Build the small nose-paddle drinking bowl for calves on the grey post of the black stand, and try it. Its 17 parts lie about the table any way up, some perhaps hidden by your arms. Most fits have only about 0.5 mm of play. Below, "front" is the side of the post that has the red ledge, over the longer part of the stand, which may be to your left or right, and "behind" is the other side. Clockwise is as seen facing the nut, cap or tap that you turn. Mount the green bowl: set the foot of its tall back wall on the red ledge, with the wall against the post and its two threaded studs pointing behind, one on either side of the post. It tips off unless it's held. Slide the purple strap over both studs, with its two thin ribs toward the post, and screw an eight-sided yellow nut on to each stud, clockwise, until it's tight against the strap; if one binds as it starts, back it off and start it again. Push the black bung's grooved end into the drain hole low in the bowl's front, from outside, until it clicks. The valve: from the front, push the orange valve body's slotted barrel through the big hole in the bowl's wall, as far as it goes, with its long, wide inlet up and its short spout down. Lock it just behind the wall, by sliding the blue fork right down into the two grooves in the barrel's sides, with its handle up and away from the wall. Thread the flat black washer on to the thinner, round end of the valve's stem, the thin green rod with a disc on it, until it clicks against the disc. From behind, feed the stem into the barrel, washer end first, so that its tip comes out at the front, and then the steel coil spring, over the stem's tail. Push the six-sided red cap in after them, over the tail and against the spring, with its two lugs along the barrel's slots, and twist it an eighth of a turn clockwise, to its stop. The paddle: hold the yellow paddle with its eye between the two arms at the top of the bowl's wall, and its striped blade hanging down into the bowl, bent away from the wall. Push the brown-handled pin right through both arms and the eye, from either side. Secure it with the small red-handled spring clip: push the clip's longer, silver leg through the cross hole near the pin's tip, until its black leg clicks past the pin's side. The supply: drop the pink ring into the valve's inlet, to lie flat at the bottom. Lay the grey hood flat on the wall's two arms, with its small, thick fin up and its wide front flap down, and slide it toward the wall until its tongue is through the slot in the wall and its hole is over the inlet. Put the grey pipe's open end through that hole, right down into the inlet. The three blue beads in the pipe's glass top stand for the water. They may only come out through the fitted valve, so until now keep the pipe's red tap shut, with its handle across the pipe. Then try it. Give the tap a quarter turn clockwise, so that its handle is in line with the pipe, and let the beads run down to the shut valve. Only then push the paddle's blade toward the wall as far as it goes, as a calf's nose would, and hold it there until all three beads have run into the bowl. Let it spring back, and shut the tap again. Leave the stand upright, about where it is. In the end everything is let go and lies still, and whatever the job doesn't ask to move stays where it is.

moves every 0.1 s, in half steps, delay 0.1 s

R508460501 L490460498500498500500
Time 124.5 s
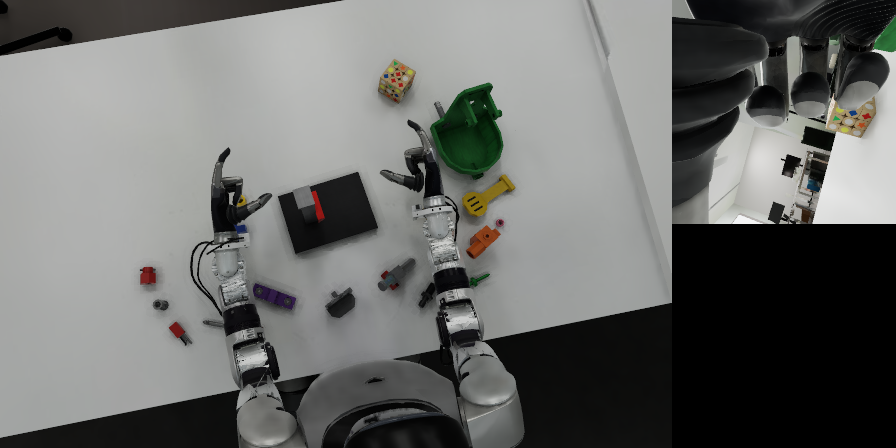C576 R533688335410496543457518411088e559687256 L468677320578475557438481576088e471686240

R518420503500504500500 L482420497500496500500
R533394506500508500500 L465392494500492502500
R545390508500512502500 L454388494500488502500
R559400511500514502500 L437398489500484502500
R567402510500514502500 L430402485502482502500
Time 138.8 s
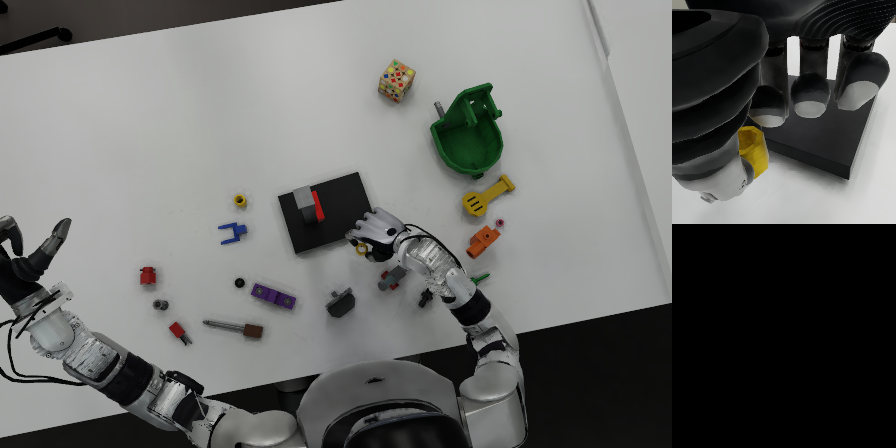C576 R517704291479596480570500428021e571687250 L412624290544485589418452532088e445669228

R448516462501490496490
R457514468501492496490
R471510479503494496490
R486516487
R492522490
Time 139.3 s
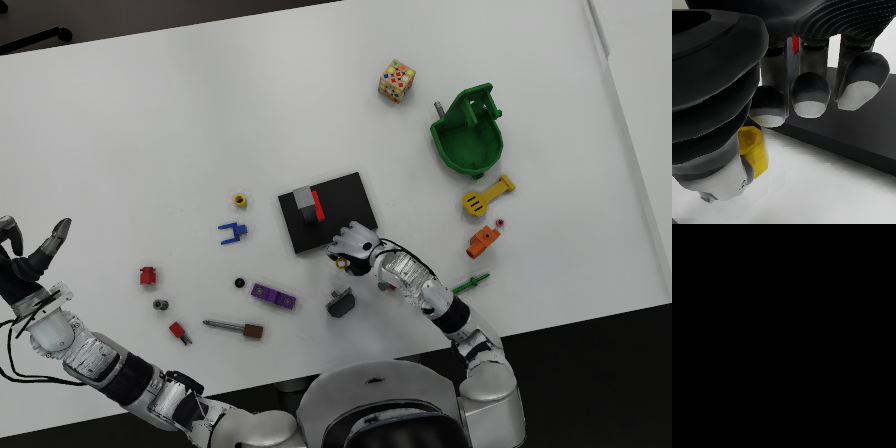C576 R508707285482596478573499432021e566689249 L412624290544485589418452532088e445669228

R493526493
R494526491
R494524491
R494520491
R493520493
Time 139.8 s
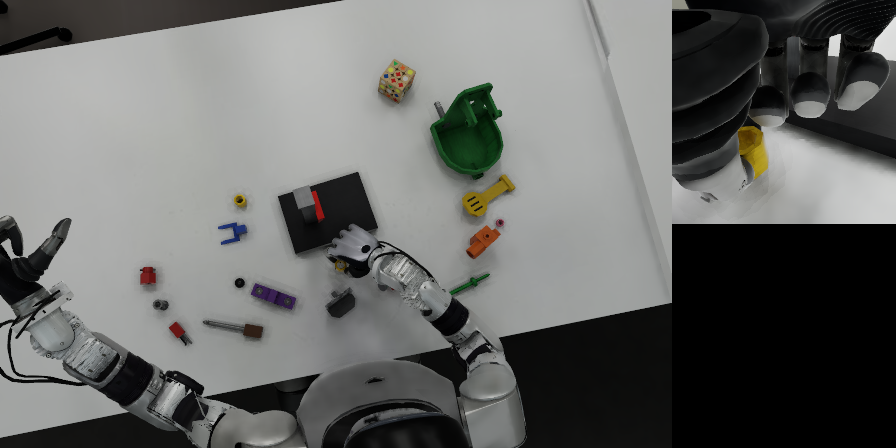C576 R508711285481596479573499432021e566690248 L412624290544485589418452532088e445669228

R493520493
R494516491
R494510491
R494506491
R494506491
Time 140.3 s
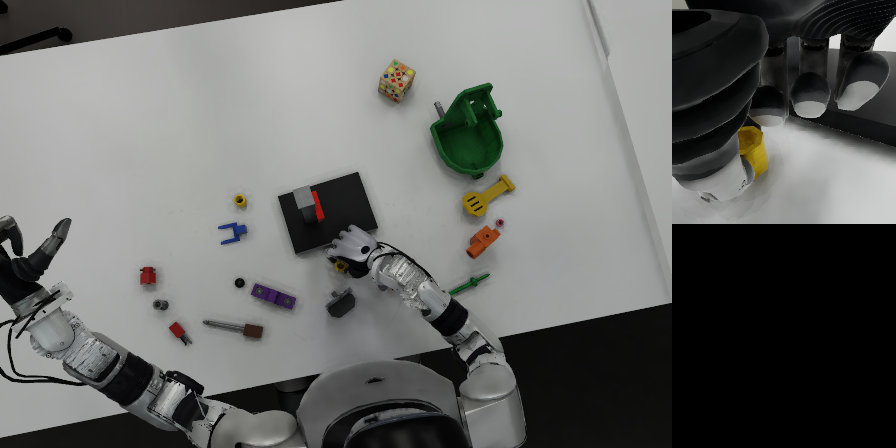C576 R508713285481596479573499432021e566690247 L412624290544485589418452532088e445669228

R494506491
R494506491
R497504493
R499504494
R499504496
R499502496
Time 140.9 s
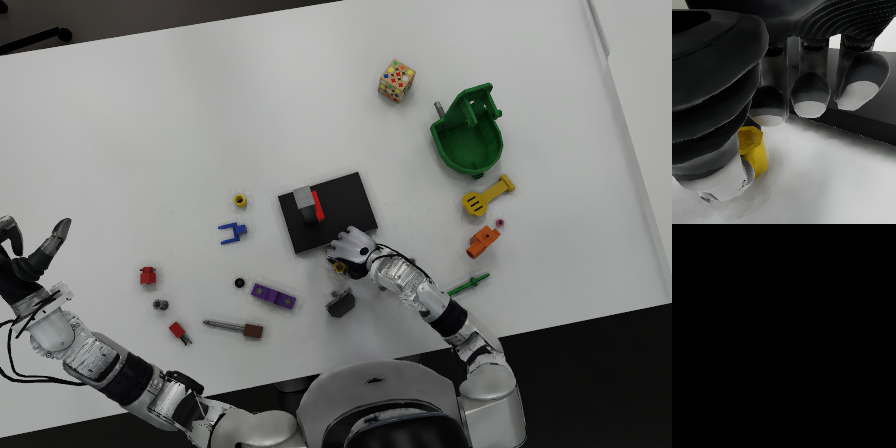C576 R507713285482596480574500432021e566690247 L412624290544485589418452532088e445669228

R501504496
R502504498
R500502498
hold
R502500498498500500514
R502496500500500500514
R502476502500500502506
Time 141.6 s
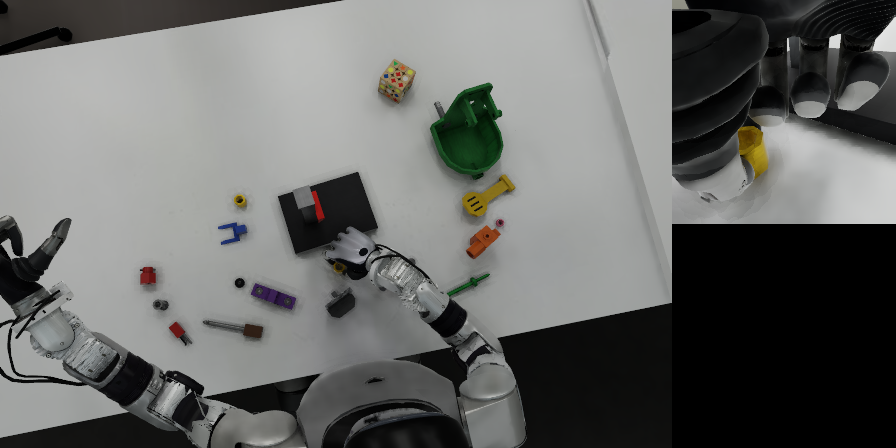C576 R507714284483596479574498433024e566690247 L412624290544485589418452532088e445669228

R502452511
R503434515503502505500
R503430517503502507500
R500450512503502507500
R498470510503502507500
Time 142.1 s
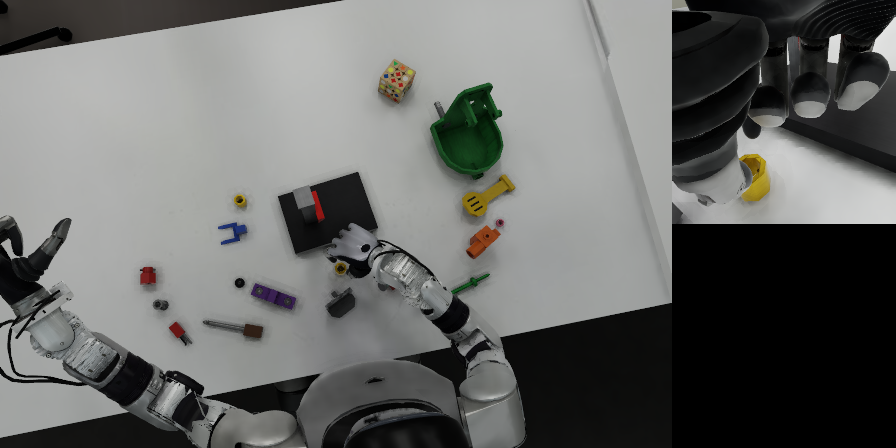C576 R509706284485596478575497433026e566689249 L412624290544485589418452532088e445669228

R499484508
R497484508
R497484508503500505500
R499486508
R499490506
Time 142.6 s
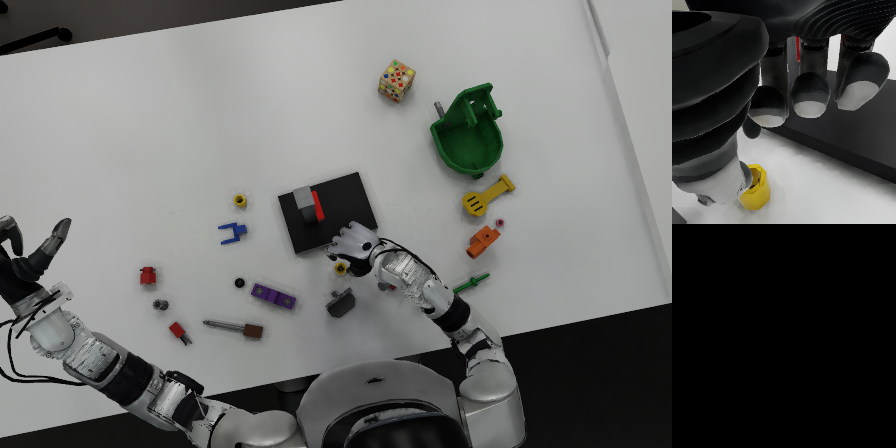C576 R509704285484596478574497433027e566689250 L412624290544485589418452532088e445669228

R499494504
R497496504
hold
hold
hold
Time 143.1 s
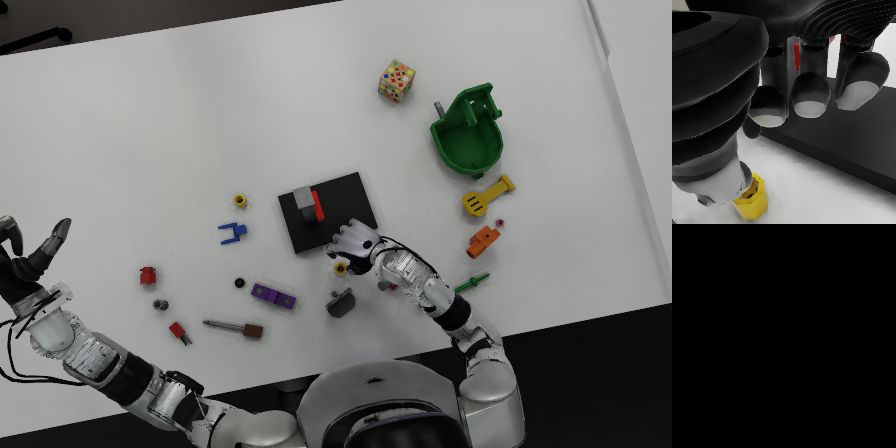C576 R508703285482596479574499433027e566688251 L412624290544485589418452532088e445669228

hold
R523490516501516506507
R545480534502530513507
R539480529502526513500
R541478534504528513507
R548476539503534515507
R561474548505542519508
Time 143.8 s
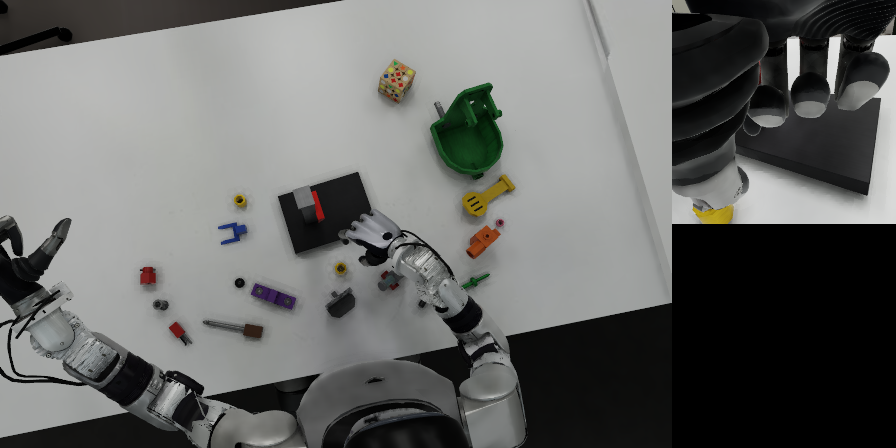C576 R516700291472595484561505421034e569689248 L412624290544485589418452532088e445669228

R562472550505544519507
R562472548505544519508
R562472550505544519507
R562474548503544519508
R561476548503544519507
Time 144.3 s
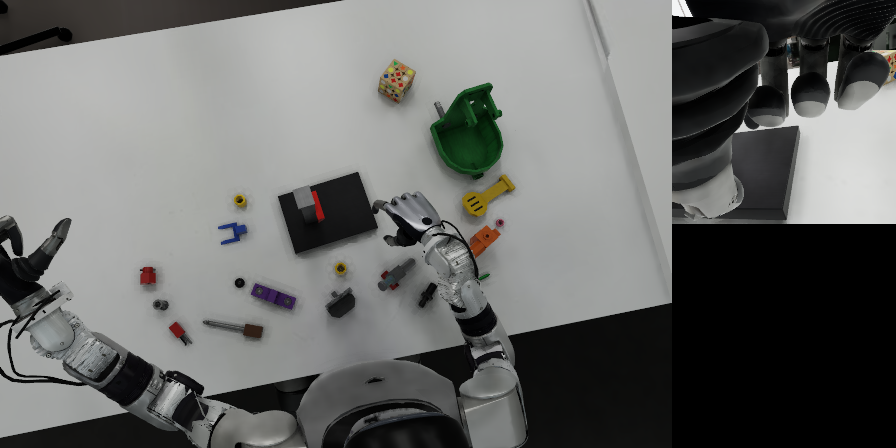C576 R529694302456590500531515406045e571689245 L412624290544485589418452532088e445669228

R559478547503546519509
R560480549503546519507
R562480550503546517508
R560482549503546515506
R558482549503546515508
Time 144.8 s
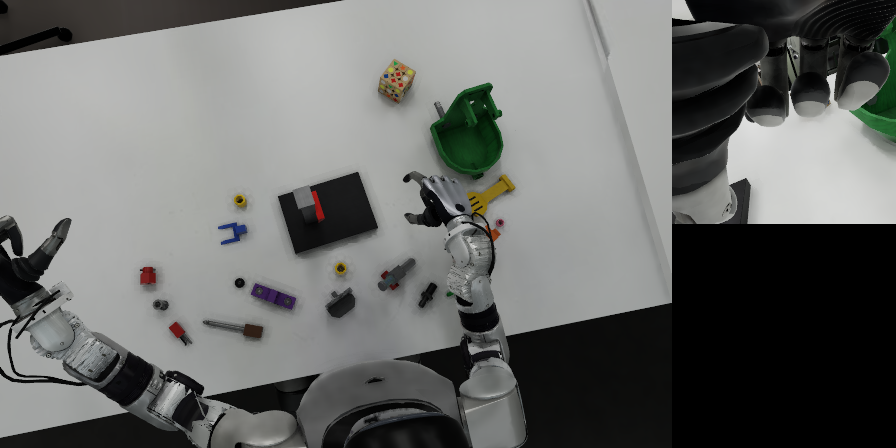C576 R540688313445582518497519402055e569689247 L412624290544485589418452532088e445669228

R558484549501548514507
R557484547501546514509
R557486547501546514507
R555486544501546514508
R553488544501546514507
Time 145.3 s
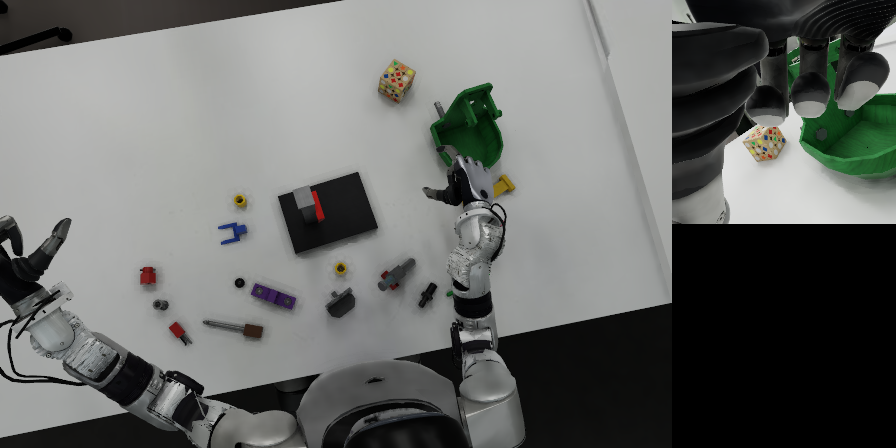C576 R551684324443573538463518409066e564688252 L412624290544485589418452532088e445669228

R551488544501546514500
R551488544501546514500
R549488543501546514500
R547490543501546514500
R545492543501546514500
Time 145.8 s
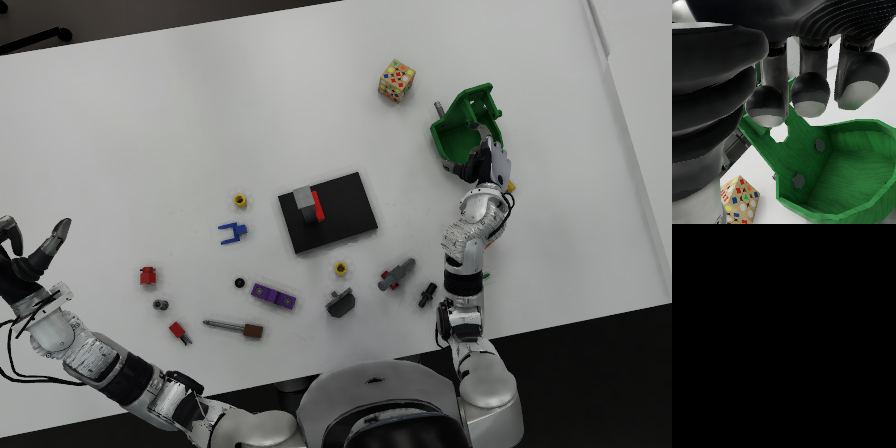C576 R561680334450564558432513427070e558684260 L412624290544485589418452532088e445669228

R543492542500544512500
R530496526499530506500
R522498522499524506500
R518494524501524506500
R515490527503524509500
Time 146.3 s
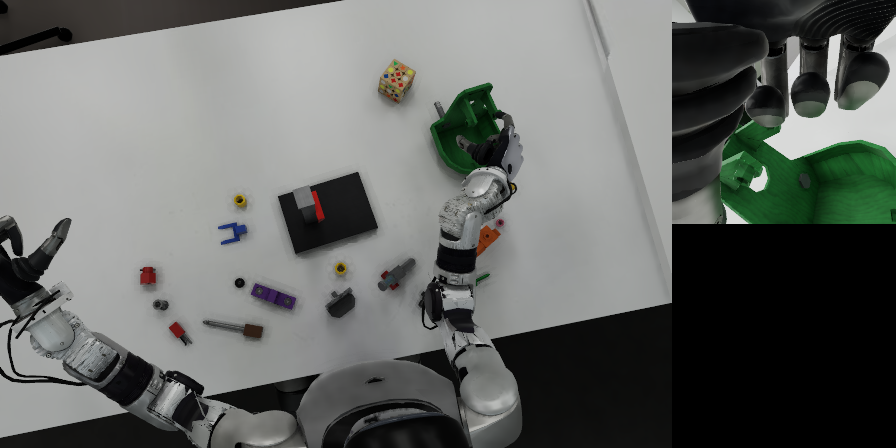C576 R570678341462559571414505450070e553677267 L412624290544485589418452532088e445669228

R509496518499516504500
R507496516500512502500
R505490515500510500500
R505488517502510502500
R503488515502510500500
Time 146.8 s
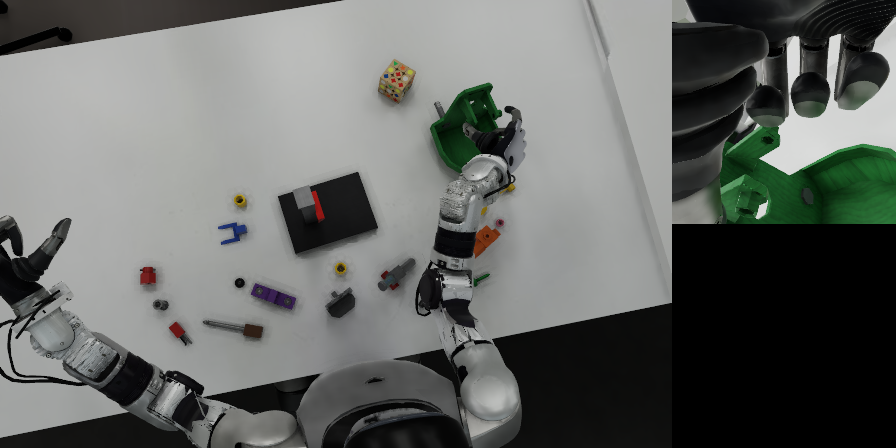C576 R573678345468557576408499462070e551671271 L412624290544485589418452532088e445669228

R505488515502512500500
R505486517502510498500
R501486514502506498500
R501488508
R499484506503500494500
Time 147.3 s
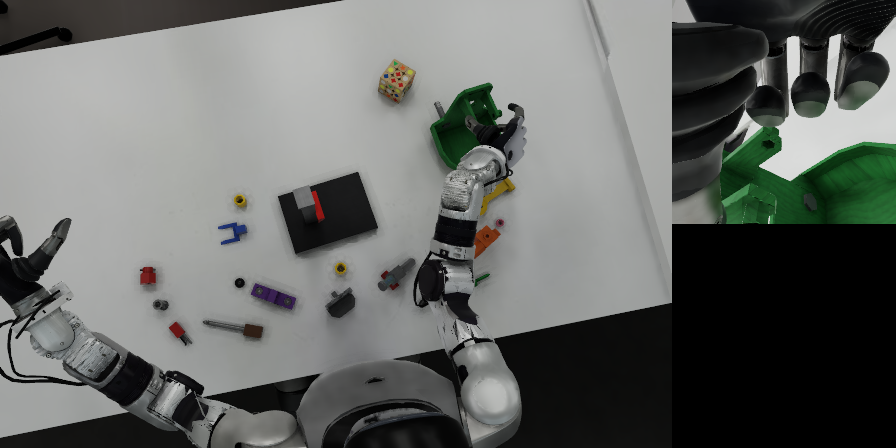C576 R574678348472556578405495470070e550667273 L412624290544485589418452532088e445669228

R499482506503500494500
R497482506503498494500
R497482504503498492500
R497484504503498492500
R500488502
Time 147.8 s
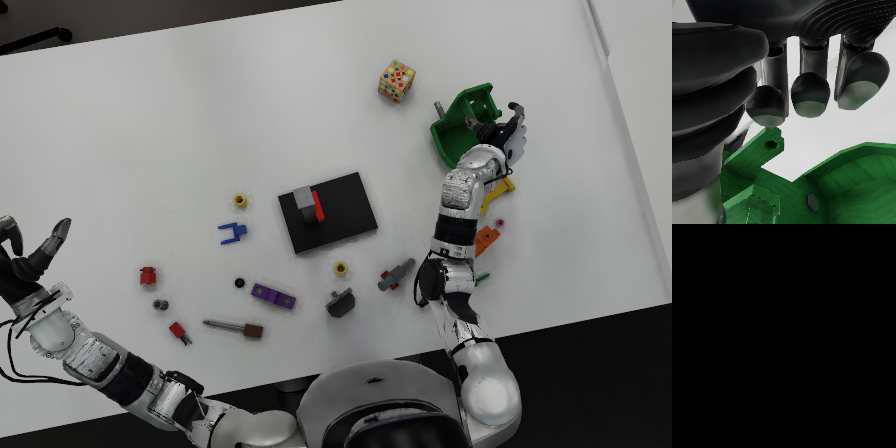C576 R574677348473555579405496470070e550666273 L412624290544485589418452532088e445669228

R500494500
R502496500
R502496500
hold
hold
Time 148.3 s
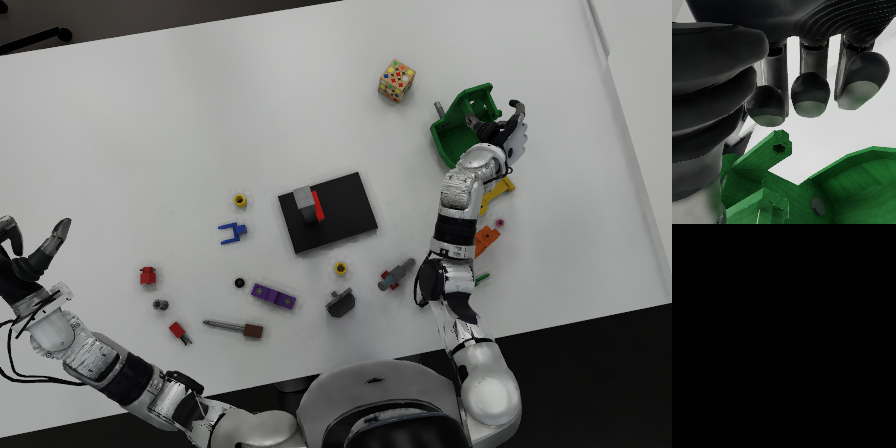C576 R574676348473555579405498469070e550666274 L412624290544485589418452532088e445669228

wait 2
R498514510
R494526521
R491532525
R490534521
R491530517
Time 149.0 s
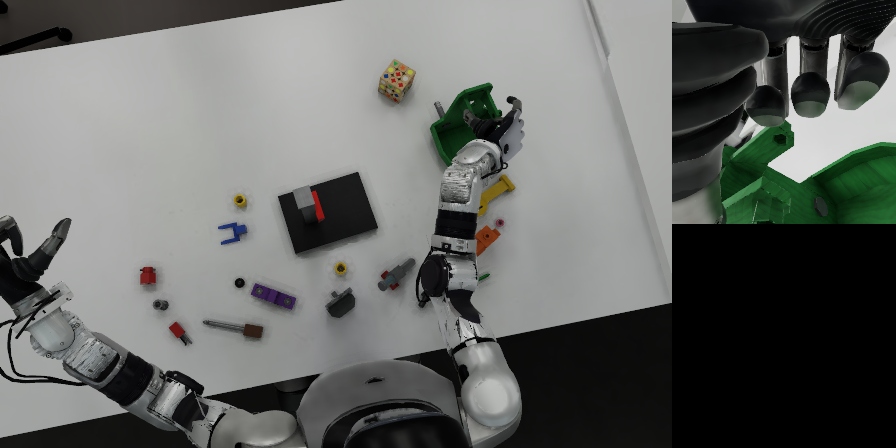C576 R574679351475556579405501470070e550663275 L412624290544485589418452532088e445669228

R491528517
R492520511501500506490
R493516503499500506490
R496508499
R496506499
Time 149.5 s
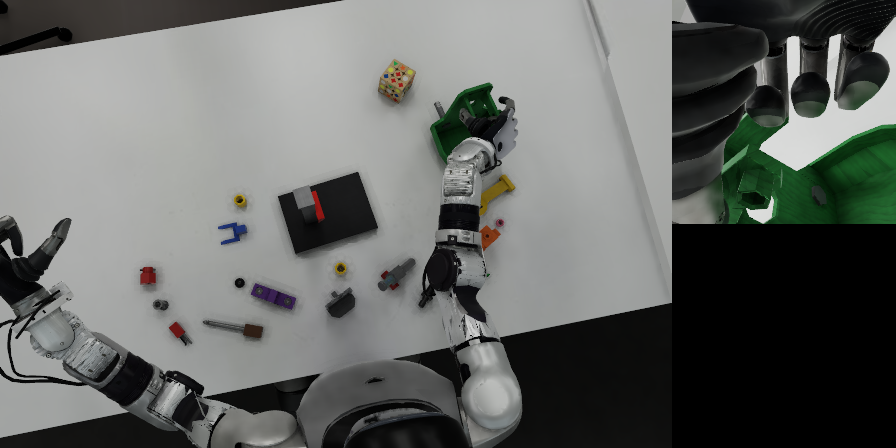C576 R573682354475555579405500470064e552660276 L412624290544485589418452532088e445669228

R496506499
R496504499
R496504499501500504489
R498502500502500502489
hold
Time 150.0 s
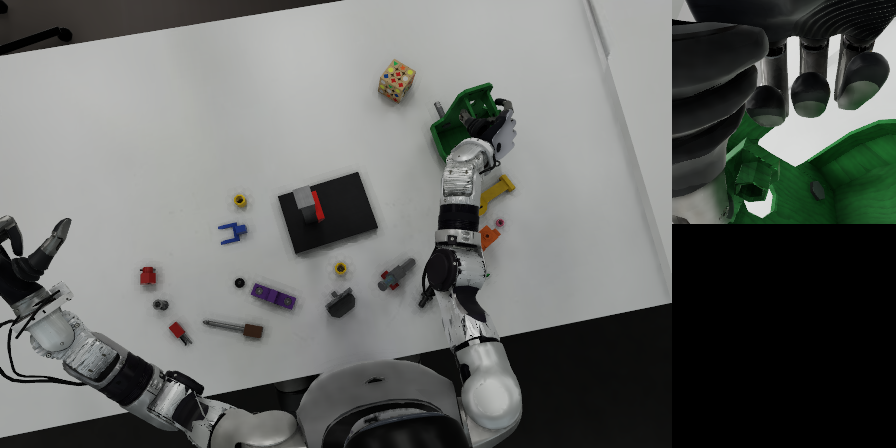C576 R572683354474555579405499470055e552660276 L412624290544485589418452532088e445669228

hold
hold
hold
R500500500500500500484
R500500500500500500484
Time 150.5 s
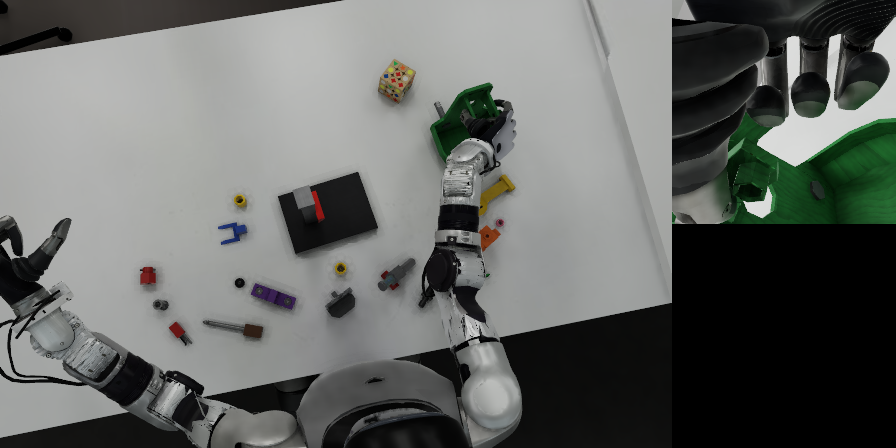C576 R572683354474555580405499470051e552661276 L412624290544485589418452532088e445669228

R500500500498500500489
R500500500498500500489
R500502500498500500489
R500484500
R500468500
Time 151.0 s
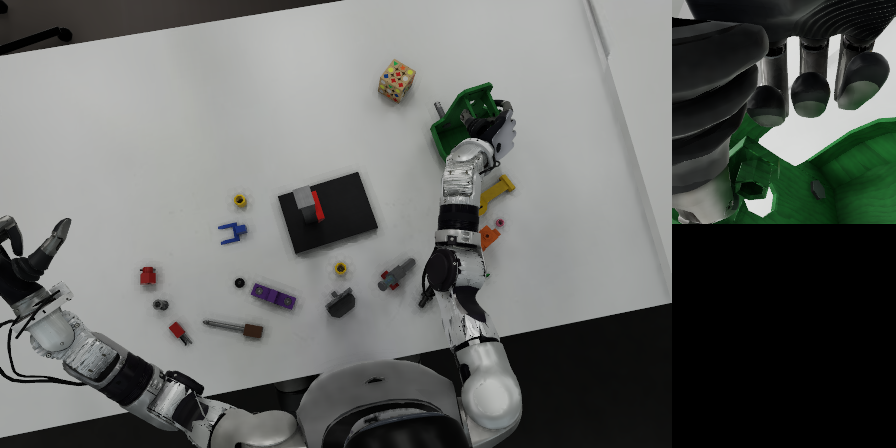C576 R572683354474555579405498470049e552660276 L412624290544485589418452532088e445669228

R500442500
R502418502
R504432503505502495490
R506460501505502495490
R508480501505502495490
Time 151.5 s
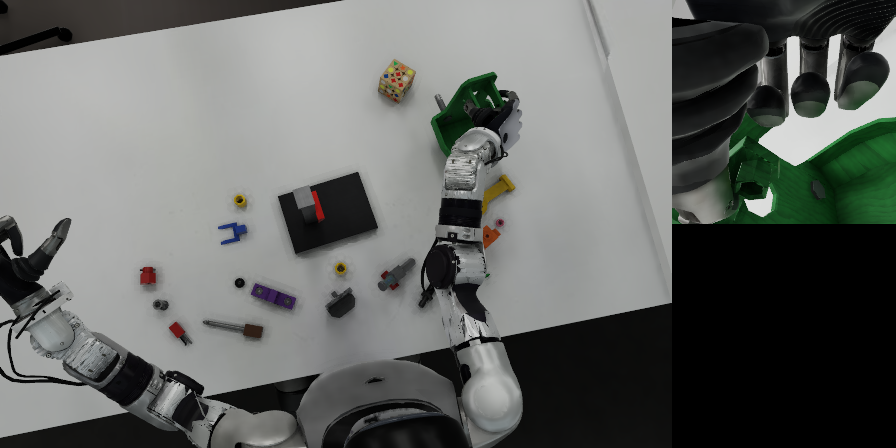C576 R571674353472556578405495470049e551656277 L412624290544485589418452532088e445669228

R506482503505500495490
R504486503503500494490
R504486503503500494490
R504486503
R504488503
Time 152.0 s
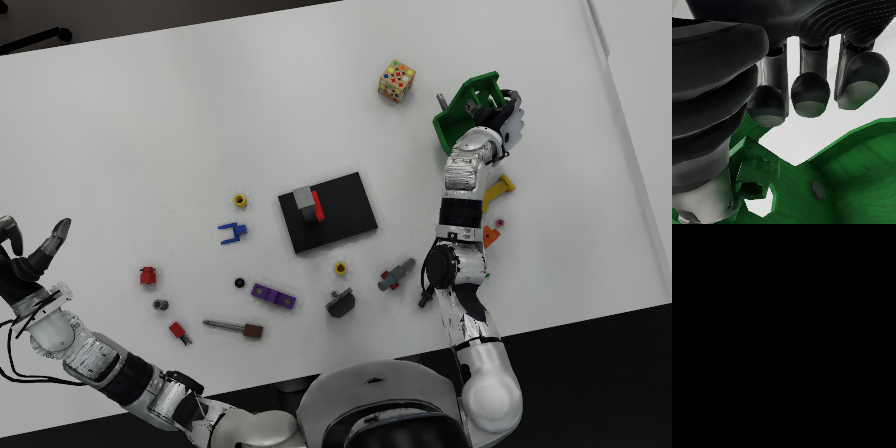C576 R572673353473556579405497470049e551656277 L412624290544485589418452532088e445669228

R502492502
hold
hold
hold
hold
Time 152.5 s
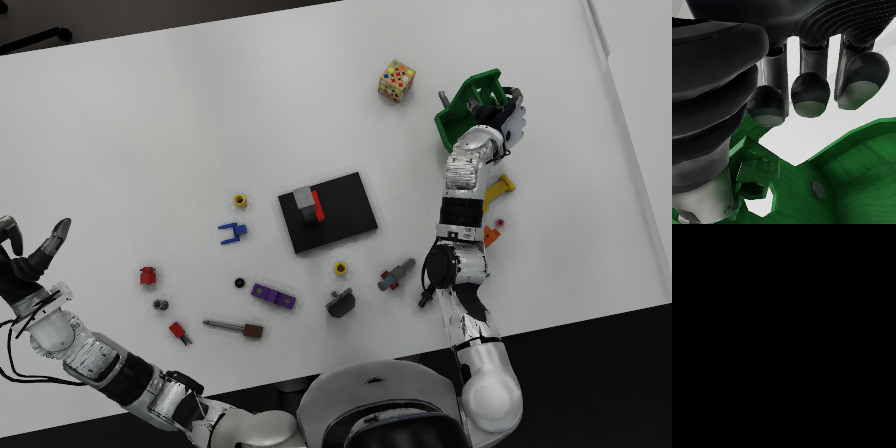C576 R572672354474555579405498470049e551657277 L412624290544485589418452532088e445669228

R482492478500484500490
R461484458500468500490
R451470444502460498490
R445458445506456499490
R439466446504454501490
R441474447502454500490
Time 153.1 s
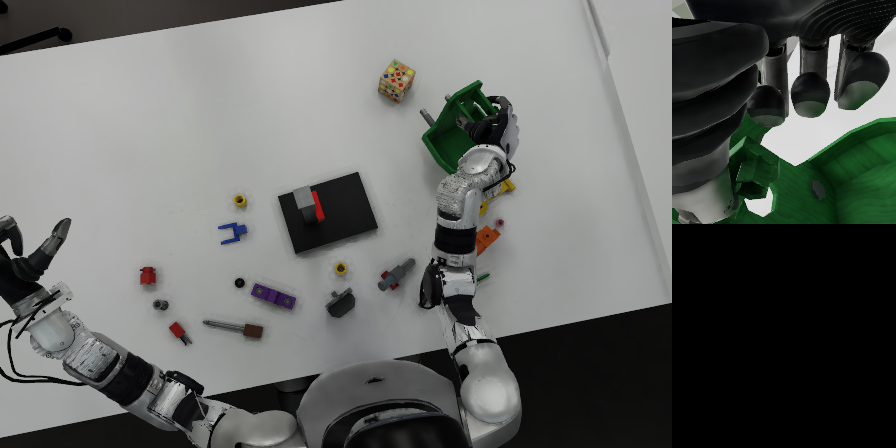C576 R564669345455555570415498447049e552669272 L412624290544485589418452532088e445669228

R440480449500456500490
R440484451500456502490
R441488453500456502490
R443490453500456502490
R445492456498454502490
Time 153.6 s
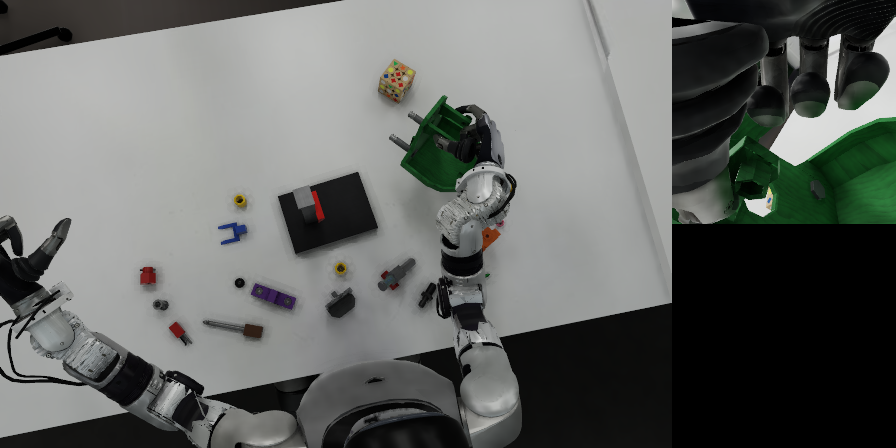C576 R551664335434555551439500421049e558674269 L412624290544485589418452532088e445669228

R442494459497454504490
R442496461495452505490
R442498461495454505490
R444498463495454505490
R443500465495454505490
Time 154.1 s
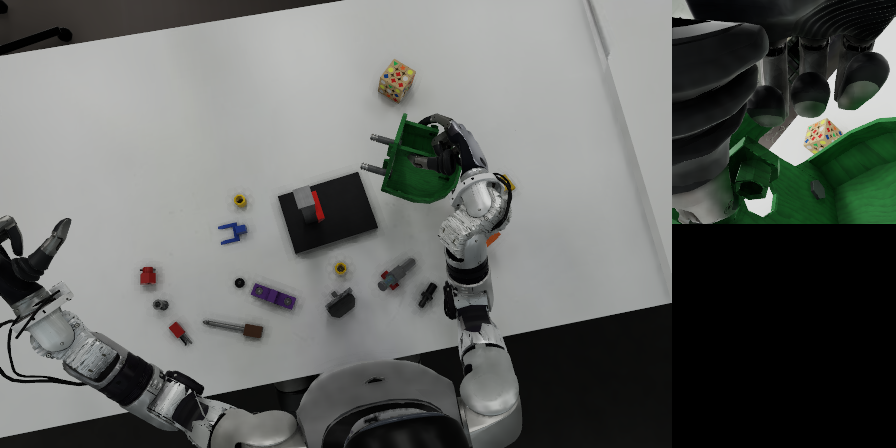C576 R537661326421556525470501405049e560675268 L412624290544485589418452532088e445669228

R443502469495454505490
R442498471497454506490
R441498475495454505490
R441500477495454505490
R443502479493456507490
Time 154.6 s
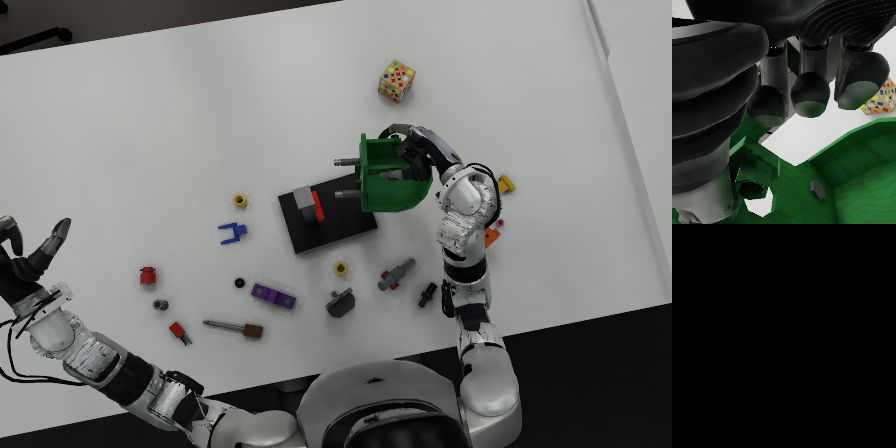C576 R524660320418558497504500400049e559674269 L412624290544485589418452532088e445669228

R447504480493460507490
R460504485495470507490
R468504486495482507490
R474502489495492507490
R475500491495496507490
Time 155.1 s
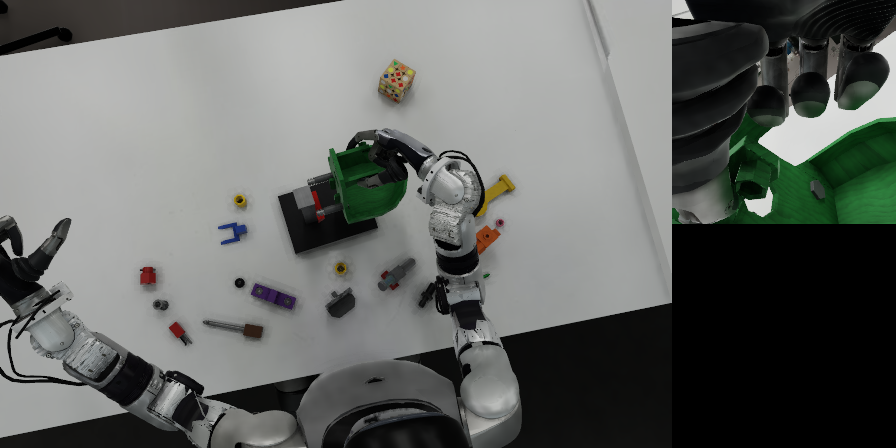C576 R514661316422558477527499404049e556673270 L412624290544485589418452532088e445669228

R485500495495498507490
R491500496497500508490
R490502498495502505490
R487502496495502505490
R489502496495502505490
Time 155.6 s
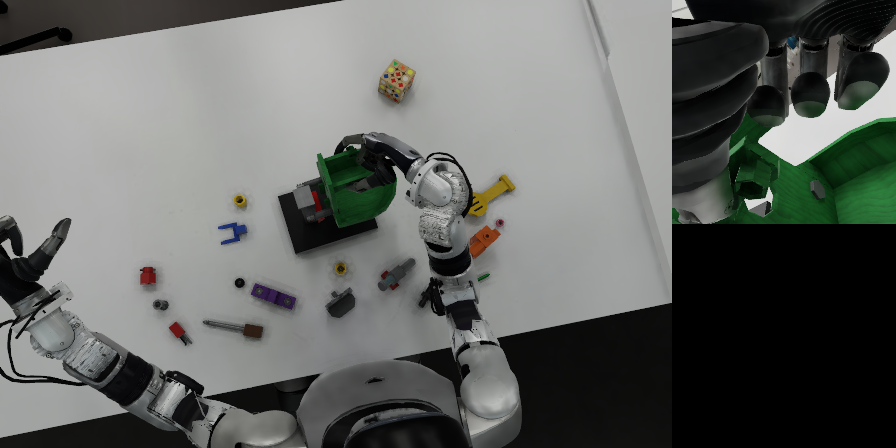C576 R509661315422558475530499404049e554673270 L412624290544485589418452532088e445669228

R489500496497502508490
R494498499497502508490
R500498500497504508490
R504500501495504505490
R504498501495502505490
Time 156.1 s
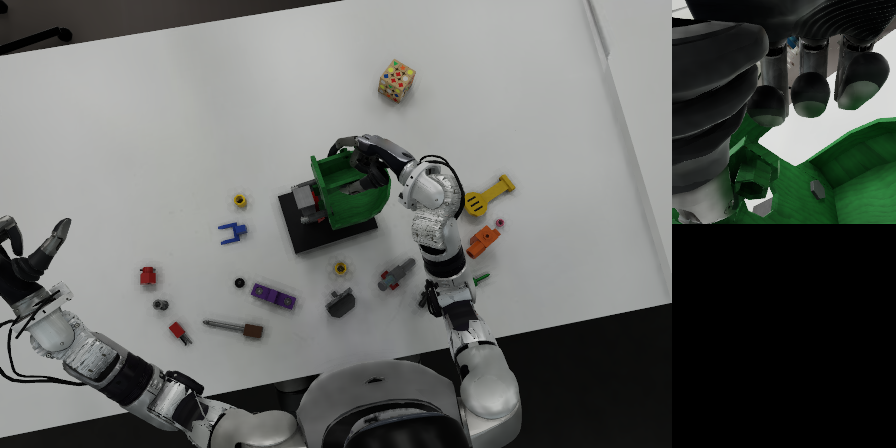C576 R507661314422557475529499404049e552673270 L412624290544485589418452532088e445669228

R502500500495502505490
R504500501495502507490
R504500503497502506490
hold
hold
